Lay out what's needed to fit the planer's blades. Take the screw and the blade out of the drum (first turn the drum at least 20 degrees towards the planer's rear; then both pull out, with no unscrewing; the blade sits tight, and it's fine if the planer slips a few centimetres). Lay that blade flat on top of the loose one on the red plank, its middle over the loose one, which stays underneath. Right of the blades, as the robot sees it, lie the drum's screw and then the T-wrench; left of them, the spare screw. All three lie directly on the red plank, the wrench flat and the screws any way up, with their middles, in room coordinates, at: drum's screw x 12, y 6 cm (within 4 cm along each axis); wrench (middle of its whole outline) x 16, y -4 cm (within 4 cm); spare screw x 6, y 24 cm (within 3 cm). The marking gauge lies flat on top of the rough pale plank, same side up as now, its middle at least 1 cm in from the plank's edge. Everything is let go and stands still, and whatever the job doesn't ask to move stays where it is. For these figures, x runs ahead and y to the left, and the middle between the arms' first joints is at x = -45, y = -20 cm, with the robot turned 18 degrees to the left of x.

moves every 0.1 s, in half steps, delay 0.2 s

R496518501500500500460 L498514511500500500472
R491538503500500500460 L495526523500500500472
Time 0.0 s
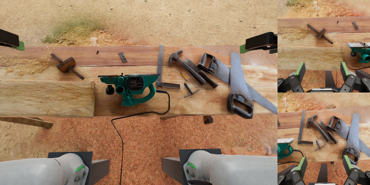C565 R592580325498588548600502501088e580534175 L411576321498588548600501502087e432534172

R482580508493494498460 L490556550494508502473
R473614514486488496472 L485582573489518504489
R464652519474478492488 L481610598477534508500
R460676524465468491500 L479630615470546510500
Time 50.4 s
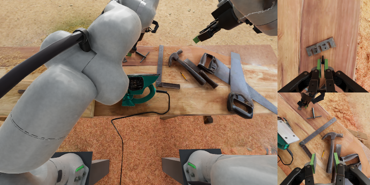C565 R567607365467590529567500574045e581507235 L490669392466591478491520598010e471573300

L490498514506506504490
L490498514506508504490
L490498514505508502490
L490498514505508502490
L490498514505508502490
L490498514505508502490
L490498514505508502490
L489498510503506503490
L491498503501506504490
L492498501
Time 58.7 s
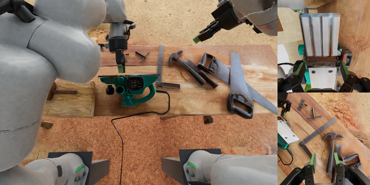C565 R567607365467590529567500574045e581507235 L484649342506552415503586552087e455556303

L498506475
L498506475
L498506477
L499504479
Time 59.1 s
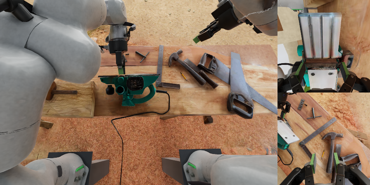C565 R567607365467590529567500574045e581507235 L484650340506552415503586552087e455555302

L498504482
L498504482
L497504480
L497504480
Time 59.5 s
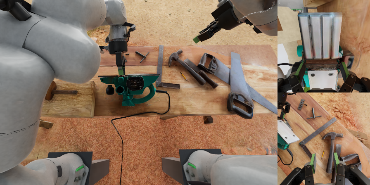C565 R567607365467590529567500574045e581507235 L484650340507552415503585552087e455554302

L499504479
L499504479
L497504480
L499504479
L499504479
L499504479
L497504480
L499504479
L497504480
L497504480
L497504480
L497504480
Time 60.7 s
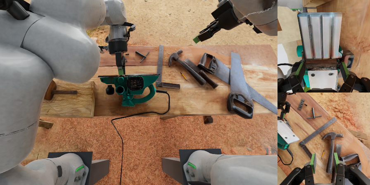C565 R567607365467590529567500574045e581507235 L484650340507553415503585553087e455553301

L497504480
L498504482
L498506482
L497506484
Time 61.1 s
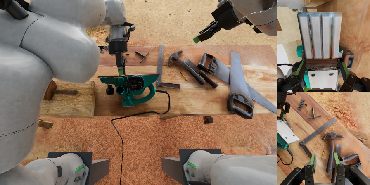C565 R567607365467590529567500574045e581507235 L484650340507553415503585553087e455553301

L499504490
L494494508
L491488516503504501500
L489486518
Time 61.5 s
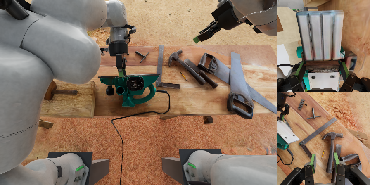C565 R567607365467590529567500574045e581507235 L485651338506552415504585552087e456553301

L490484520
L490486520
L490488520
L489490517
L488492515
L489494510
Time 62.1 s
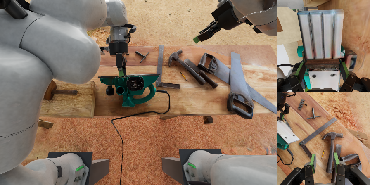C565 R567607365467590529567500574045e581507235 L485650338506552415504585552087e456552300

L489496506
L489498504
L489500499
L489502499
L490500501
L491500503
L491500503
L491500503
L491500503
L491500503
L491500503
L491500503
L492500503
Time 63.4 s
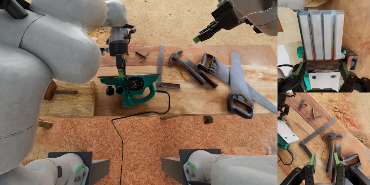C565 R567607365467590529567500574045e581507235 L484651337505552415504585552087e456552300

L497500503
L497500503
hold
hold
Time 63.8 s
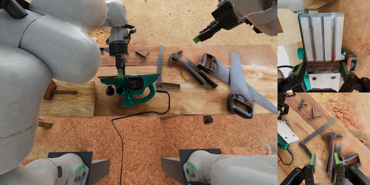C565 R567607365467590529567500574045e581507235 L483651337504552415504585552087e456552300

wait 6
L501498504500500500460
L501498504500500500460
L501498504500500500460
L504500501498500501460
L504500501498498501460
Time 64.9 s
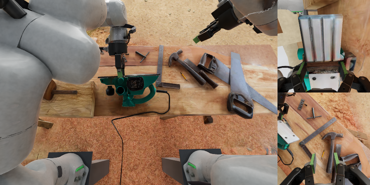C565 R567607365467590529567500574045e581507235 L483651338504553415504585553082e456552300

L504500501498498501460
L503500501499504504490
L503498503499508509490
L501498504499514511490
L500496506499518515490
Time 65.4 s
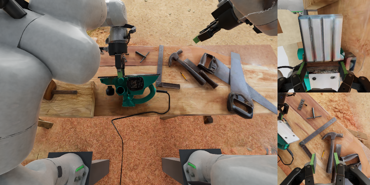C565 R567607365467590529567500574045e581507235 L483651338502553415504585553082e457552300

L499496509499520515490
L498494511496518514490
L494494515495514510490
L491492518494510508490
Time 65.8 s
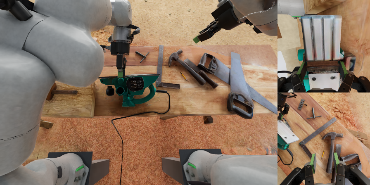C565 R567607365467590529567500574045e581507235 L483650338493555417504584554082e458552299

L487490517494506506490
L486490520495502504490
L484490520494502502490
L481488524494500502490
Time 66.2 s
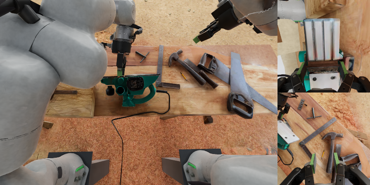C565 R567607365467590529567500574045e581507235 L481649339488555417503584555082e459554300

L480486528494500500490
L482488527494500500490
L488492525
L491496524
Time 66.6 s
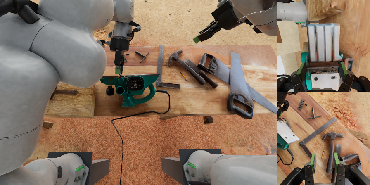C565 R567607365467590529567500574045e581507235 L478647342488554417503584555082e458555301

L493498522494502502490
L493498523494502502490
L494500519494502502490
L494500519494502500490
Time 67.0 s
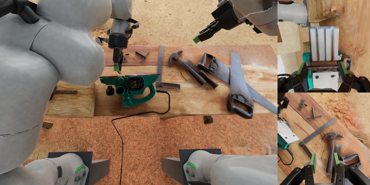C565 R567607365467590529567500574045e581507235 L478646344488554417503584555082e458556302

L492498520
L493500517
L494502515
L495504510
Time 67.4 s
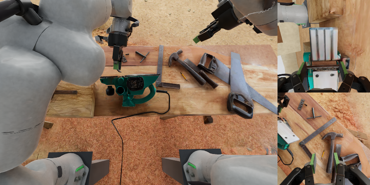C565 R567607365467590529567500574045e581507235 L477645346488554417503584554082e457558302

L496504508
L498504505
L498504505
L498504505
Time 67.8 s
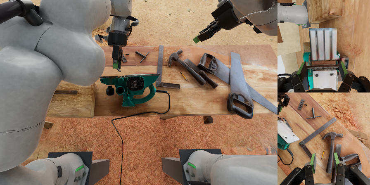C565 R567607365467590529567500574045e581507235 L477645346488554417503584554082e457559303

L498504505
L498504505
L499504509
L501502510
L503500509
L505496507
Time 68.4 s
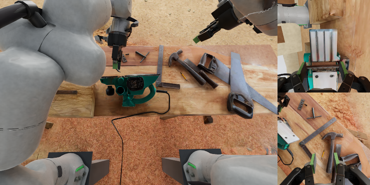C565 R567607365467590529567500574045e581507235 L476646346487552415503586552082e457561304

L506494504
L506492504
L506492504
L505488520
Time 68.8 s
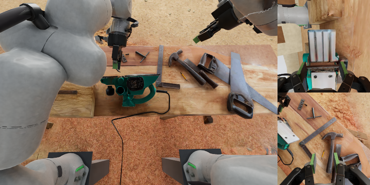C565 R567607365467590529567500574045e581507235 L476646347487552415503586552082e457563305

L504484537
L505486551511492496490
L506492559521486493490
L511500564536474488490
L517502568547464482490
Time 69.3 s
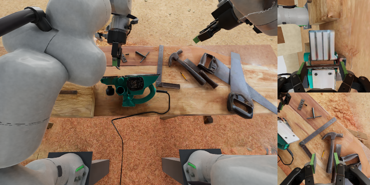C565 R567607365467590529567500574045e581507235 L475645352488554417503584554082e455564306

L524498564556454478490
L523488554561448475490
L522484539563444474490
L520486527562442472490
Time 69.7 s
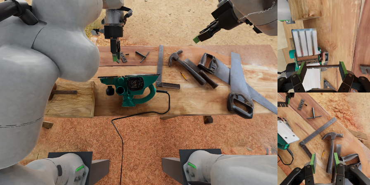C565 R567607365467590529567500574045e581507235 L476649366504575433502567575082e452555303

L519492517562442472490
L517498513562444472490
L515504514564446471490
L512508515565448473490
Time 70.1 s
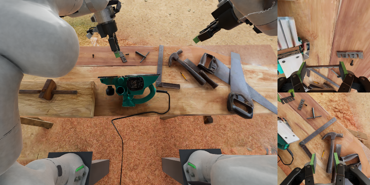C565 R567607365467590529567500574045e581507235 L478651378531590470485536592082e448537292

L508512516561450475490
L503516516556454478490
L501520515543462483490
L495522516533468486490
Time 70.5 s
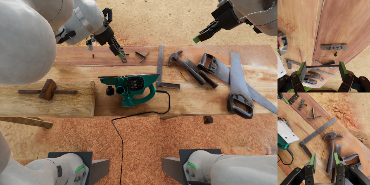C565 R567607365467590529567500574045e581507235 L481656384546589507468509594082e446529286

L492536520520478491490
L490554525511484496490
L489560523504488499490
L491558522504488499490
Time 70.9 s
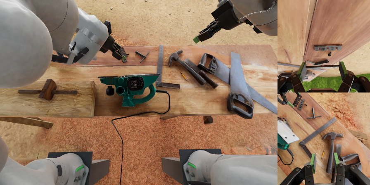C565 R567607365467590529567500574045e581507235 L481661386549585519462501592082e447530287

L495544521504490499490
L495530516504490499490
L496516514504490499490
L496506512504490499490
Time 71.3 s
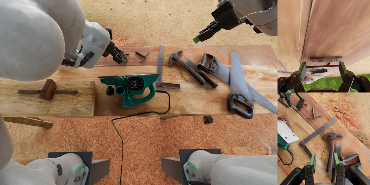C565 R567607365467590529567500574045e581507235 L481670387548585519462501592082e447534291

L495500510504490499490
L493498509504490499490
L492498507504490499490
L492498507504488499490
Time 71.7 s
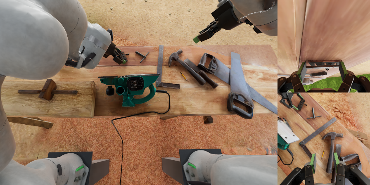C565 R567607365467590529567500574045e581507235 L481672388549585519462501592082e447536292

L492498507502488499490
L493498505502490499490
L493498505502490499490
L493498505502490499490
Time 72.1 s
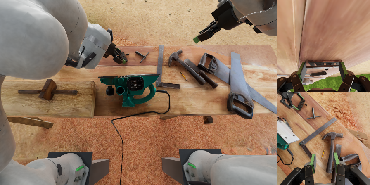C565 R567607365467590529567500574045e581507235 L481672388549585520461501592082e447536292

L493498505502490499490
L493498505502490499490
L493498505502490499490
L493498505502490499490
L494498502502494499490
L495498498
L497498497
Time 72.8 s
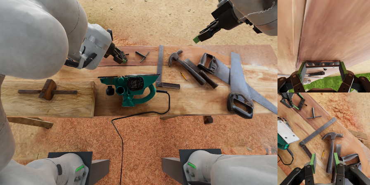C565 R567607365467590529567500574045e581507235 L481672389548585522458500591082e447536292

L499498496
L499496496
L499496496
L499496496
L499496496
L499496496
L499496496
L499496496
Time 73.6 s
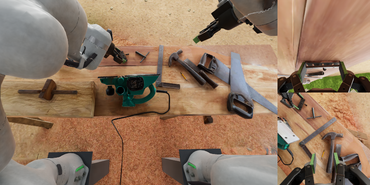C565 R567607365467590529567500574045e581507235 L481672389548585522458500591082e447536293

L498496494
L498498494
L498496494500500500514
L498496494500500500505
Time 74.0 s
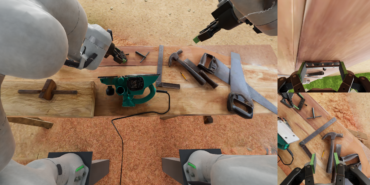C565 R567607365467590529567500574045e581507235 L481672389548585523457500591082e447536293

L498496494500500500505
L498496494
L498480494
L498464494
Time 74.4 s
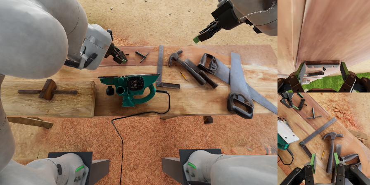C565 R567607365467590529567500574045e581507235 L480672389548585523457500590087e447536292

L498440494496500508500
L495420491491500516500
L491402486483498531500
L490392482476498542500
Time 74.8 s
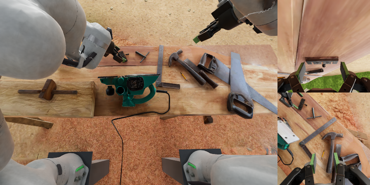C565 R567607365467590529567500574045e581507235 L480665390545587522458499591087e448533289

L490384476471498552500
L486382473468496560500
L483388481471494557500
L480394490474494553500
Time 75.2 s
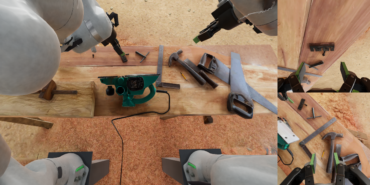C565 R567607365467590529567500574045e581507235 L479649387522597510460500591087e451527281

L475408496482494540500
L473418501488494532500
L473444503493494522500
L477466500495494516500
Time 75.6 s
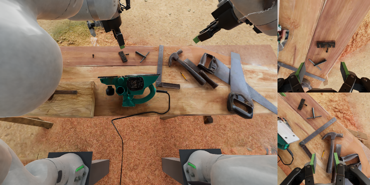C565 R567607365467590529567500574045e581507235 L479636386507600502460501591087e453525277

L478480499498494513500
L482488498498494513500
L484488497498494513500
L484488497498494511500
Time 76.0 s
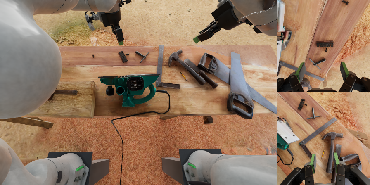C565 R567607365467590529567500574045e581507235 L478633387505600501459502591087e453524276

L484488497498494511500
L484488497498494511500
L484488497498494511500
L484488497498494511500
L484488497498494511500
L489490499499496509500
L494492500500498506500
L498496501
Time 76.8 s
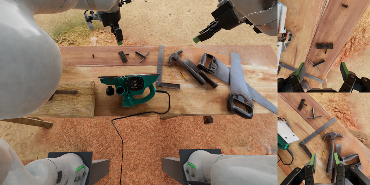C565 R567607365467590529567500574045e581507235 L476632386502600500458501591087e454524276

hold
hold
hold
hold
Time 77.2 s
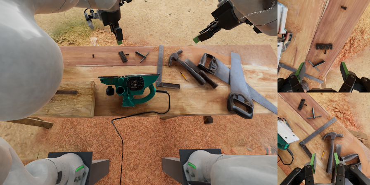C565 R567607365467590529567500574045e581507235 L476632386501600500458500591087e454524276

hold
hold
hold
hold
hold
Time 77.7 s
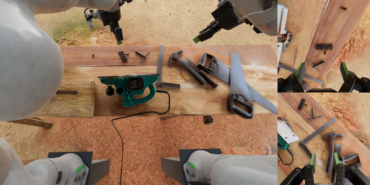C565 R567607365467590529567500574045e581507235 L476632386500600500458500591087e454524275

hold
hold
hold
hold
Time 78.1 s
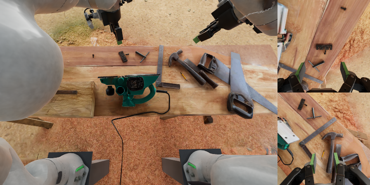C565 R567607365467590529567500574045e581507235 L476632386500600500458500591087e454524275

done
